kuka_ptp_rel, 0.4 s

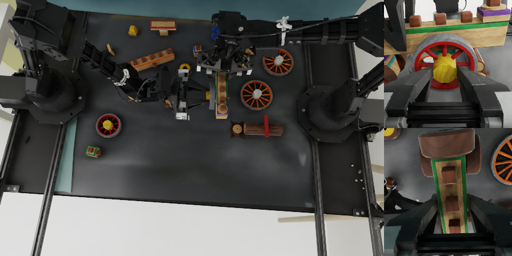R joints -6 6 10 -4 73 86, 54 -86 149, 7 0 -100, 0 -100 0, 31. L joints -2 26 40 -4 -65 7, -1 -47 113, 3 -100 -3, -100 -3 -9, 27. Camera -307 -14 811, 27 1 -96, 7 -100 1

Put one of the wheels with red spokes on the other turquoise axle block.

R: PTP_REL {A1 -0.05, A2 0.01, A3 -0.14, A4 0.04, A5 0.04, A6 -0.07}
R: GRIP(0.0)
L: PTP_REL {A1 0.06, A2 0.16, A3 -0.02, A4 0.15, A5 -0.32, A6 -0.04}
L: GRIP(39.9)
